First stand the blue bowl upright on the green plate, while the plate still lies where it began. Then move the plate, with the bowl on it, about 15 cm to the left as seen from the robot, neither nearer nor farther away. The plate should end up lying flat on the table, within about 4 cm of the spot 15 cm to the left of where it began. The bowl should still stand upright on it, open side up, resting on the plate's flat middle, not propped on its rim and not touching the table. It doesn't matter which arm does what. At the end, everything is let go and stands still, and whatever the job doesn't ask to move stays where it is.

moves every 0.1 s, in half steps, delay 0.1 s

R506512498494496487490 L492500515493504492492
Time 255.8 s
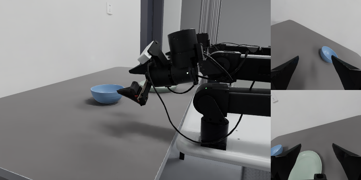C515 R542526510405516527530528591085 L490532380416525548533452582085

R511522495488492472490 L485502527485506484492
R516534489483488463484 L474494541480508481488
R517542487482486459488 L467488545475508480491
R518548484482486459484 L464492548472510477487
R518546484482486459489 L466498547472510475491
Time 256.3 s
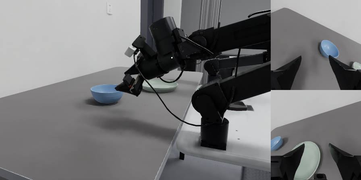C515 R545532509410540519533531589064 L486534389426546549531458585069

R516544485482486459484 L470508548471510473487
R514544485483486461489 L472514548471510471491
R512542484483486463484 L473518543471510471487
R509538487484486465489 L475520536474510474491
R505526490489490476493 L484518523480508481495
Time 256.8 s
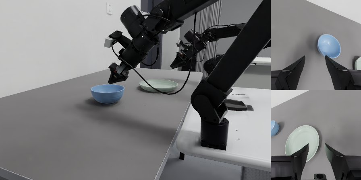C515 R549541506425566504534534588042 L480535400442569544531468590051

R502520491492492479489 L489518518483506484491
R500516494492492479490 L490518517485506486492
R501516498493494481494 L492518515486506487495
R503514497493494483500 L495516512488506489500
R501508498497496490500 L498510507492504494500
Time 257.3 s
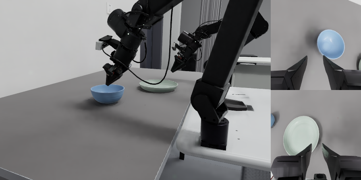C515 R550546504438578493535535587027 L477539405455581537531476592039

R499506498497496490500 L497510505493504496500
R499508498496496487500 L495512504492504494500
R499512496493494483500 L493516504491504492500
R499512496493494483500 L495516506491504492500
R501508498495496489500 L497512503492502494500
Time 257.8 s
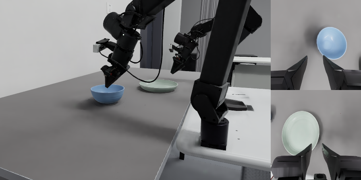C515 R549549503448584487536535586027 L476542407461586533533479592039

L498506501
hold
hold
hold
hold
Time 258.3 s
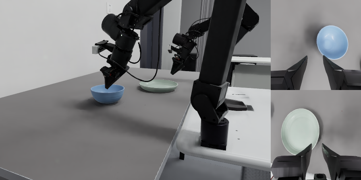C515 R550549503451586485536536586027 L476543408463587532533480592039

hold
hold
hold
L482500511
L467498522
L451504531
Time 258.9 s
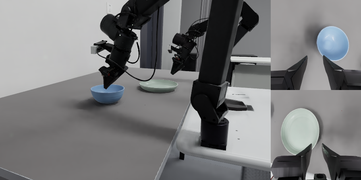C515 R550549503451586485536535586027 L474543409463588531533481593039

L445512535
L462528526
L480536518
L491542513
L493544512
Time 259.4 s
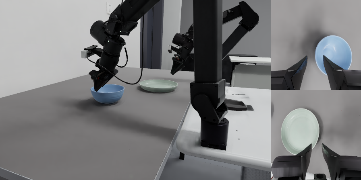C515 R550549503451586485536535586027 L465548415463588530533482593039

L495534510502500499483
L494524508502500501483
L497512505502500501468
L501508504502500499476
L502504501502500499490
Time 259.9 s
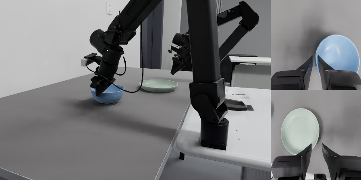C515 R550549503451586485536535586027 L464554416462587531533481592007

L502504501
L502504501
L502504501
L504482501
L504462501
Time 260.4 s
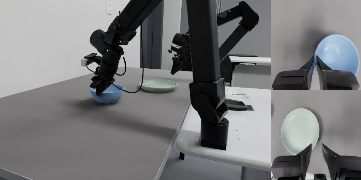C515 R550549503451586485536535586027 L464554416462587531533481592004

L508438506
L506424513
L507450508
L503480503
L499496498
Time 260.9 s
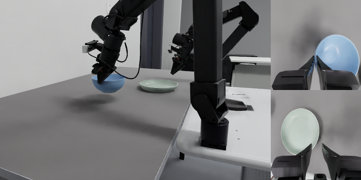C515 R550549503451586485536535586027 L466543418463587532534481592004

L498494501
L496494501
L496494501
L496494501
L496494501
L498496501
hold
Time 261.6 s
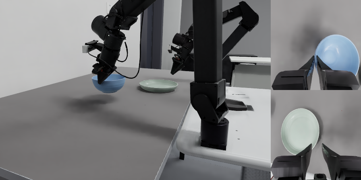C515 R550549503451586485536536586027 L466543418463587531533481592004

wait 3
L518500518
L537498535
L554498551
L557500552
L556502550
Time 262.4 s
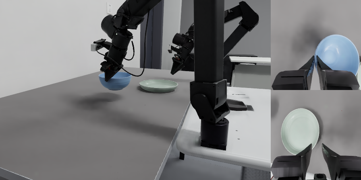C515 R550549503451586485536536586027 L473542425463587533534480592004

L536502531
L536500531
L542500538
L557502552
L539502534
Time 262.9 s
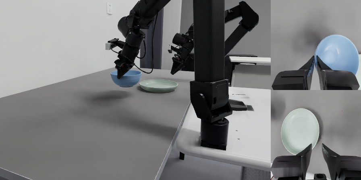C515 R550549503451586485536536586027 L484541435463587533534480592004

L536502531
L540502536
L556504550
L539504533
L536504529
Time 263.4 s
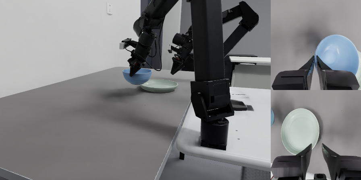C515 R550549503451586485536536586027 L495541446463587533535480592004

L539504534496496501497
L554506549
L539506533
L536508529
L539510534496496501497
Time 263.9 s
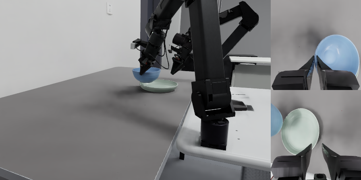C515 R550549503451586485536536586027 L505541456464587533534480592004

L553512547
L537510529
L533518526
L535524534495496504497
L542528538
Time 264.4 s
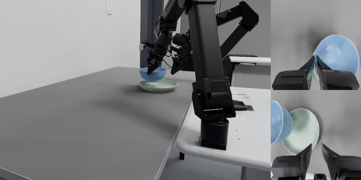C515 R550549503451586485536536586027 L514543466464587533533480592004

L534540525
L519548515
L504542507
L500532500
L497520497
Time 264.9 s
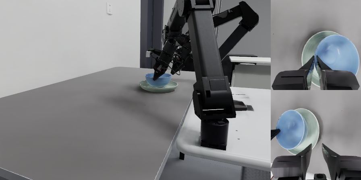C515 R550549503451586485536536586027 L521551471464588532533480592004

L497516497
L496508495497498503529
L496506493497500503529
L499496490497500503521
L502488487495500504505
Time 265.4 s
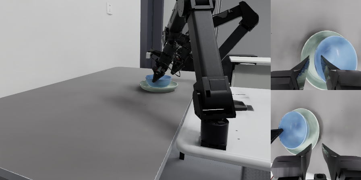C515 R550549503451586485536536586027 L521552472464587532533479592029

L501462466495500504500
L500442448
L492426423
L487426406492500502500
L481432393492500502500
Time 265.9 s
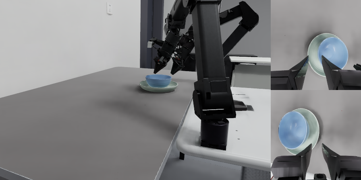C515 R550549503451586485536536586027 L522538463463586534533478592032

L483434390492500500500
L483438390492502500500
L483440390492502500500
L482442389490502501500
L482442389490504501500
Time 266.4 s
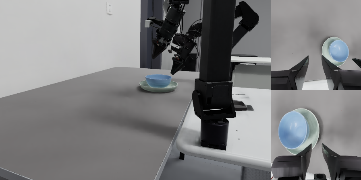C515 R550549503451586485536536586027 L517519440462586534532477592032

L485452398490504501500
L486462408491504498500
L495484445491504498500
L499500475492504500500
L502508493494504500500
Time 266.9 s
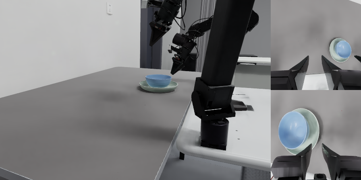C515 R550549503451586485536536586027 L513508422462586533532479592032

L502508493
L502506493
L502506493
L503506495
L501504496
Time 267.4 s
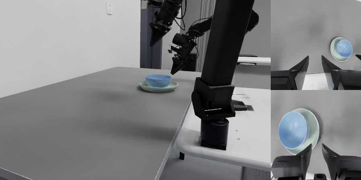C515 R550549503451586485536536586027 L514509422462587532533480592032

hold
hold
hold
R483500507
R467500516
R448506523
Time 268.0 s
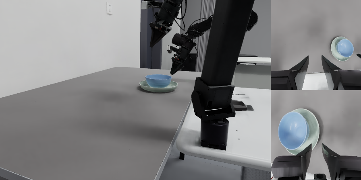C515 R548549504452586484536536586027 L514509421463587532534481592032

R447512526
R462510519
R478518509
R488528501
R494526500
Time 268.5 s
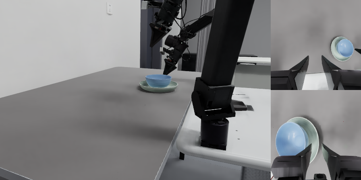C515 R540553507451586484535536586027 L514509421463587532534481592032

R494520500
R491518498
R493520498
R496518499
R496516499
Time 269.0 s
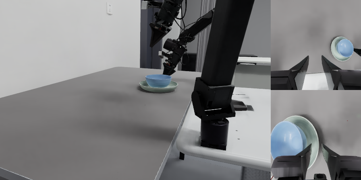C515 R538557506451586484535536586027 L514509421463587532534481592032

R496516499502502499489
R496516499502502499489
R498514499502502499494
R500510500502502499483
R501506502501502498483
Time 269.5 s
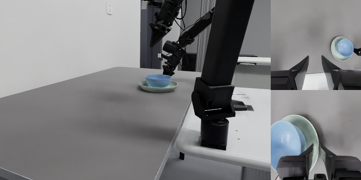C515 R537560505451586485535536587017 L514509421463587532534481592032

R501504502499502498494
hold
hold
hold
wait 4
R496500485
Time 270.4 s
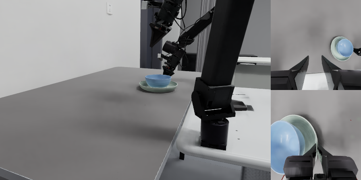C515 R537560505451586485536536586004 L514509421463587532534481592032

R489500470
R481502447
R474502433
R481502447
R481502447
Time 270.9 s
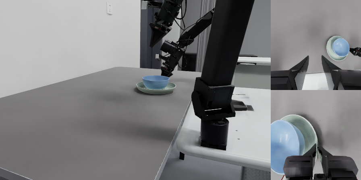C515 R534560498452586486536534587004 L514509421463587532534481592032

R476502438
R477500442
R477500442
R475502434
R476500440
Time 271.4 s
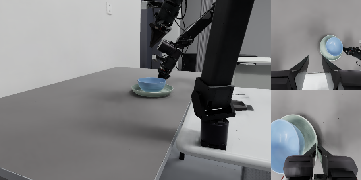C515 R527560483452586487536534587004 L514509421463587532534481592032

R482502447
R483502449
R486502460
R493502475
R499500488499498498522
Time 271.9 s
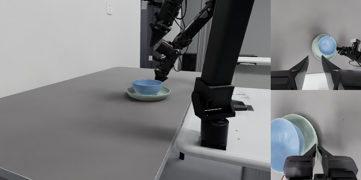C515 R522561472451586486536534587004 L514509421463587532534481592032

R500496494500498500522
R506488500500498500517
R507478502
R515456508
R521436515
